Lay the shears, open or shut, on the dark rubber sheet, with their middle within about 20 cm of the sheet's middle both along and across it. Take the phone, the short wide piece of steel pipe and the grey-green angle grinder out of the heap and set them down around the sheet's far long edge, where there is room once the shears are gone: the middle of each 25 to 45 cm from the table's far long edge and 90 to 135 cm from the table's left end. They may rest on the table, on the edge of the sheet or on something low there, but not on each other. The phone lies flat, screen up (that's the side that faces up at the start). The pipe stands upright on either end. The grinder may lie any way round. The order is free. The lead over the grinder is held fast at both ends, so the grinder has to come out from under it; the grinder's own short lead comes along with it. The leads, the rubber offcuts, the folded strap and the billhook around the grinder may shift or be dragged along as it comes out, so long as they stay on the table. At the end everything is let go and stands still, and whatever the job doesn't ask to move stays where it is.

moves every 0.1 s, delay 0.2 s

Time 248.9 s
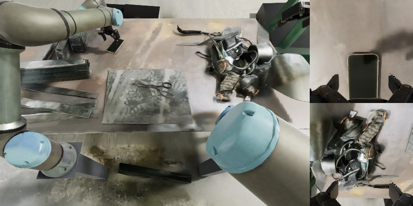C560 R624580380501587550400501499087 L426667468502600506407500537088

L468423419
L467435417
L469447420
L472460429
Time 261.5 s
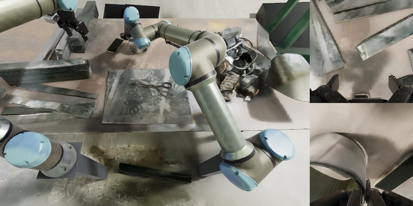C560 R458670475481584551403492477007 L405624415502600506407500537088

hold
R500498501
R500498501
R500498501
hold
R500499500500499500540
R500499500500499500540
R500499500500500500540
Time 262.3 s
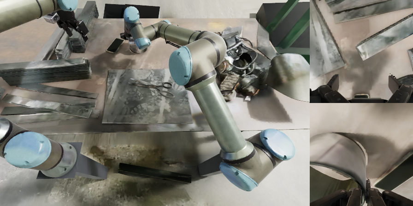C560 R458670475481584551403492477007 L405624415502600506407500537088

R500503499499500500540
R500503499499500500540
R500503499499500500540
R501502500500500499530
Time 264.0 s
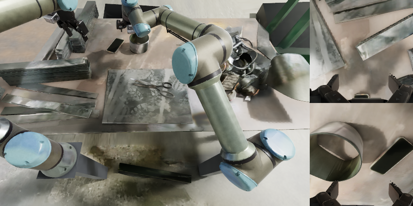C560 R459651475481584550403492477087 L405624415502600506407500537088

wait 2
R508501502500501499500
R530504508498503498500
R564509515495505496500
R597510519491507495500
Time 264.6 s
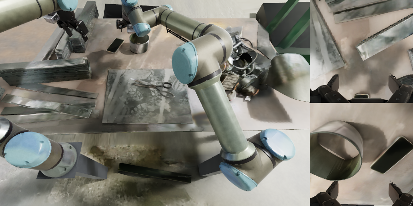C560 R460651476482585550403492478087 L405624415502600506407500537088

R623515515488509494500
R642518506486511495500
R654520492485512495500
R601512490490508497500
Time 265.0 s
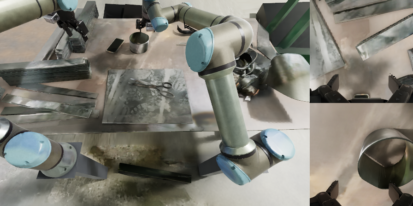C560 R496657481492591541401497488087 L405624415502600506407500537088

R600512479489508498500
R608514467487509499500
R597513469489508499500
R585511462490508500500
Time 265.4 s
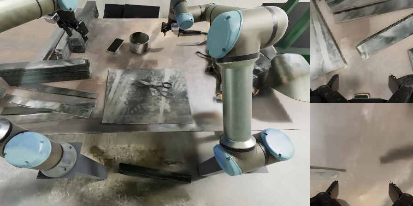C560 R538663476500596527400500500087 L405624415502600506407500537088

R584512452489508501500
R605516434485511502500
R580512439488509502500
R557510450491507502500
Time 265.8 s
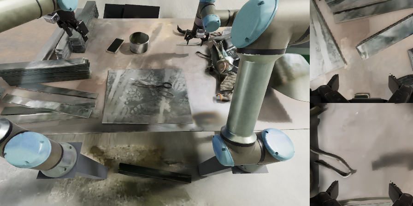C560 R574669460502599511401501511087 L405624415502600506407500537088

R534505467495504502500
R515501486498502501500
R503499496
hold
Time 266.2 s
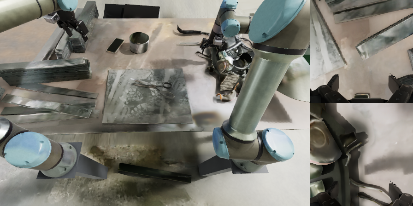C560 R593672443500600500402500519087 L405624415502600506407500537088

hold
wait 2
R519498502
R553497505
R568496505
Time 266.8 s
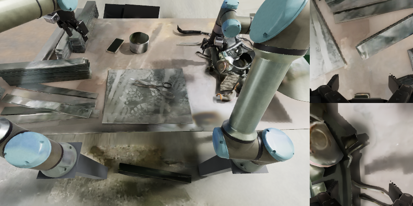C560 R594672443500600500402500519087 L405624415502600506407500537088

R545497502
R514498500
hold
hold
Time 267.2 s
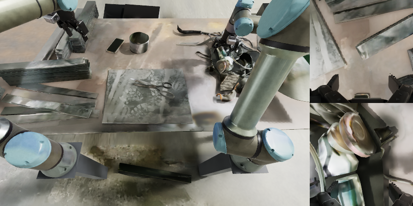C560 R611671444500600500402500519087 L405624415502600506407500537088

hold
R511508500
R532522497
R541529496
R527520496
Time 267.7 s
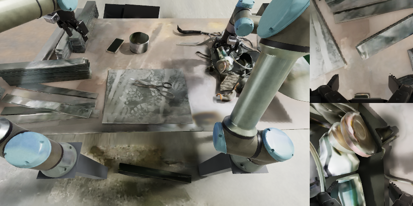C560 R614672444500600501402500519087 L405624415502600506407500537088

R508507498
R500502499
hold
hold
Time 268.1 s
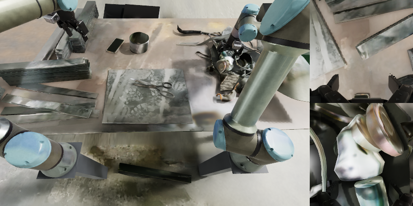C560 R622678443500600501402500519087 L405624415502600506407500537088

hold
R500501490
R500502472
R501502464
R501500476
R501499493
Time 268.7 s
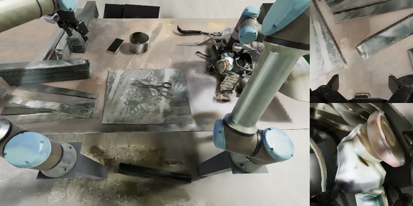C560 R622679437500600500402500519087 L405624415502600506407500537088

hold
hold
hold
R501499500500500500460
